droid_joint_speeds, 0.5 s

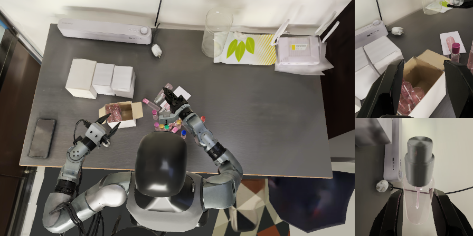R joints -39 -22 35 -9 -55 6 17, 348 41 162, 72 69 -9, 14 -2 99, 25. L joints 43 61 31 -31 -48 -11 -28, 223 210 168, 81 -53 -24, -58 -79 -22, 39. Camera -27 -22 1052, 30 1 -95, 8 -100 1

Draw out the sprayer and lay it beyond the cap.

[0.00, 0.00, 0.00, 0.00, 0.00, 0.00, 0.00, 1.00, -1.30, 0.21, -1.36, -0.52, 1.08, 0.88, 1.09, 0.51]
